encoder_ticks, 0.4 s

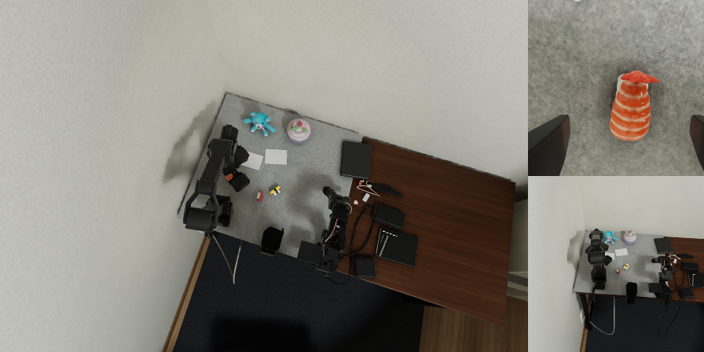R joints 8 69 36 -57 0 43, 158 21 45, -1 -1 -100, -57 -82 2, 60. Camera -168 -199 1183, 30 8 -95, 28 -96 1
2136,2835,2455,1395,2052,2532,60

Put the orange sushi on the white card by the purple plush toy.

2131,2861,2415,1458,2051,2582,51
